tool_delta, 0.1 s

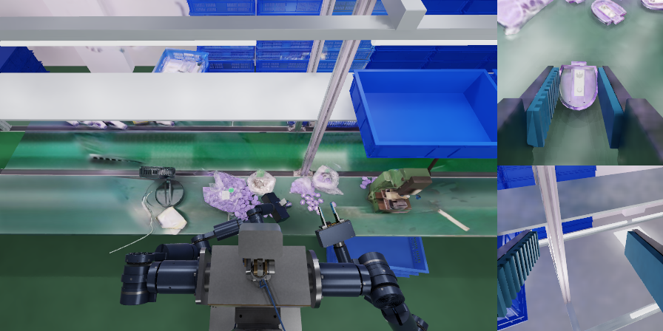R 343 1099 419, -30 -38 88, -95 0 -33, 54. L 209 1345 532, 66 65 38, 49 1 -87, 25. Camera 1365, -1 86 51, 100 1 0

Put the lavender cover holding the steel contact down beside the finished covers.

R500500500500500500501 L499500501500500500489
